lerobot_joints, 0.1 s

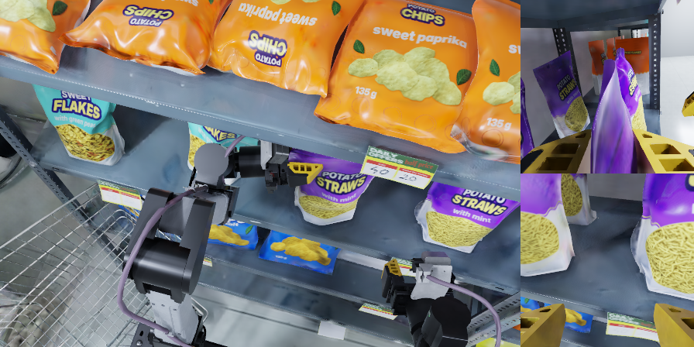R joints 8 24 9 -8 -5 -2, 247 -159 133, 89 22 -39, 24 -97 0, 58. L joints 1 102 40 87 75 -20, 352 55 247, 25 -96 11, -96 -26 -10, 23. Camera -92 34 1059, 43 12 -89, 27 -96 0
{"right_j1.pos": 7.8, "right_j2.pos": 24.1, "right_j3.pos": 9.3, "right_j4.pos": -8.4, "right_j5.pos": -5.3, "right_j6.pos": -2.4, "right_grip.pos": 62, "left_j1.pos": 1.0, "left_j2.pos": 101.5, "left_j3.pos": 40.5, "left_j4.pos": 87.1, "left_j5.pos": 74.8, "left_j6.pos": -19.9, "left_grip.pos": 24}

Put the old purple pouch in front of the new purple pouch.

{"right_j1.pos": 7.8, "right_j2.pos": 24.1, "right_j3.pos": 9.3, "right_j4.pos": -8.4, "right_j5.pos": -5.3, "right_j6.pos": -2.4, "right_grip.pos": 63, "left_j1.pos": 0.2, "left_j2.pos": 103.1, "left_j3.pos": 39.7, "left_j4.pos": 85.2, "left_j5.pos": 72.0, "left_j6.pos": -18.7, "left_grip.pos": 0}
